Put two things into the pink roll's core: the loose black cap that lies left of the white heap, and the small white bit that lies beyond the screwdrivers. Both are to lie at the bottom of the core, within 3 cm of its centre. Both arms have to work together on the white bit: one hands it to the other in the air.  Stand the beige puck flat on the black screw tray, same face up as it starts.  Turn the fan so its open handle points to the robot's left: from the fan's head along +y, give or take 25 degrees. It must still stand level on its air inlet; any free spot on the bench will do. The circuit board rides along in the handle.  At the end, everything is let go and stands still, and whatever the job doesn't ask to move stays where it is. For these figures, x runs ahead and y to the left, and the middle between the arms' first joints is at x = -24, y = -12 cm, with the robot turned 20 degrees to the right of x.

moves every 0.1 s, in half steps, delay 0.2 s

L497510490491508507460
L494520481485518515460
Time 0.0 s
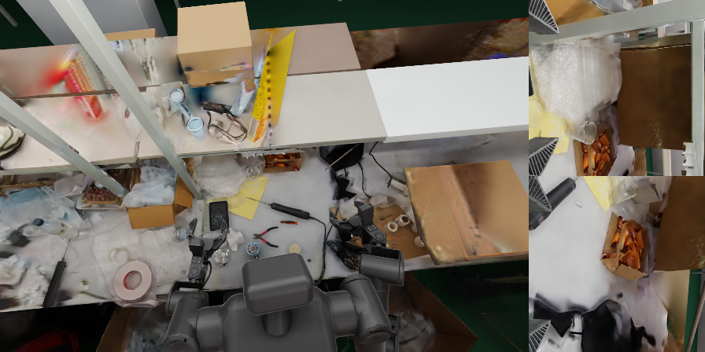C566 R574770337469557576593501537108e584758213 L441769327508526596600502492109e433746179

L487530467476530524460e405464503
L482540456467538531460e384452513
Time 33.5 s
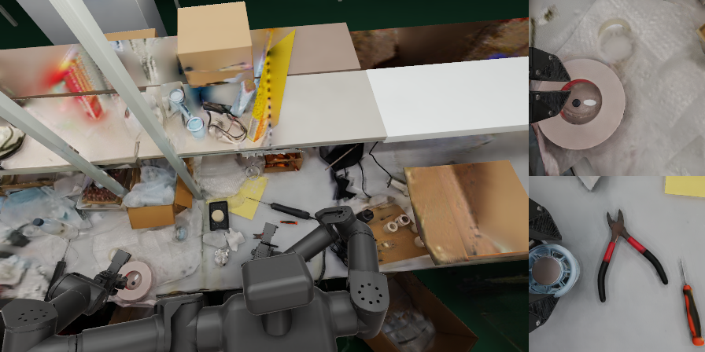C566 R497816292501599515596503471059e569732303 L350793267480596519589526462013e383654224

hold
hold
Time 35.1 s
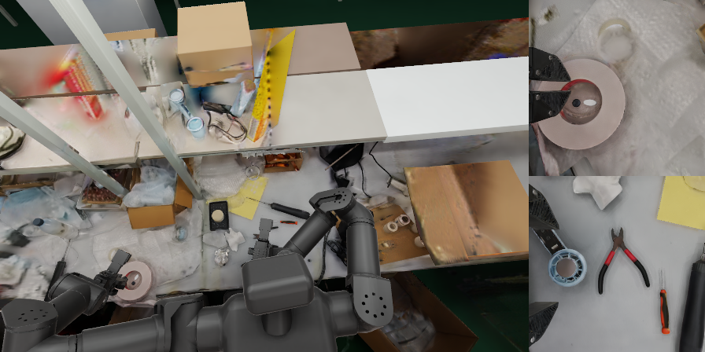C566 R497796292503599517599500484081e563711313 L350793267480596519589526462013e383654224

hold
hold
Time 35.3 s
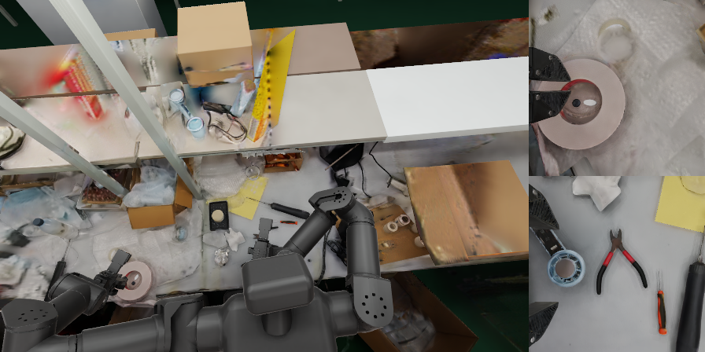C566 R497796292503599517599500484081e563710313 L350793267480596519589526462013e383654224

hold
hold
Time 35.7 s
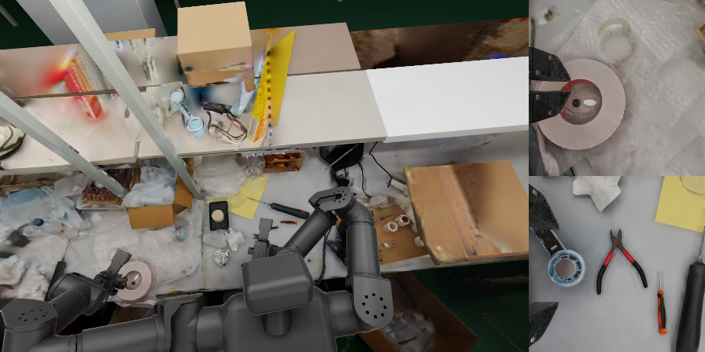C566 R497796292503599517599500484081e563710313 L350793267480596519589526462013e383654224

hold
hold
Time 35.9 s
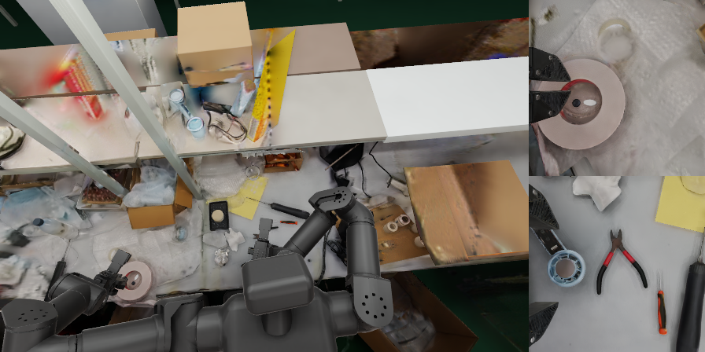C566 R497796292503599517599500484081e563710313 L350793267480596519589526462013e383654224

hold
hold
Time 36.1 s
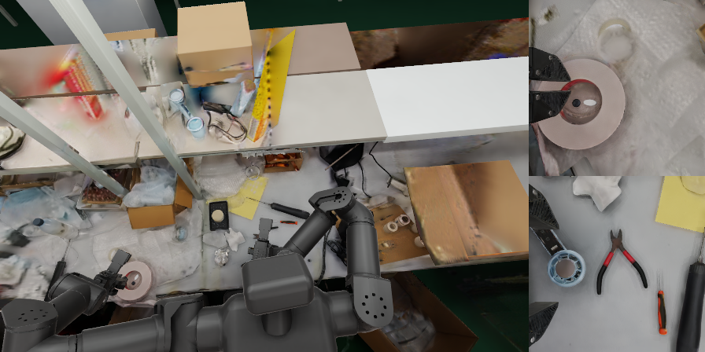C566 R497796292503599517599500484081e563710313 L350793267480596519589526462013e383654224

hold
hold
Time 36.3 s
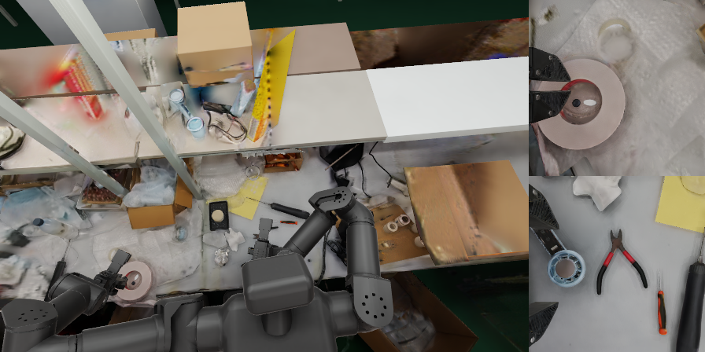C566 R497796292503599517599500484081e563710313 L350793267480596519589526462013e383654224

done
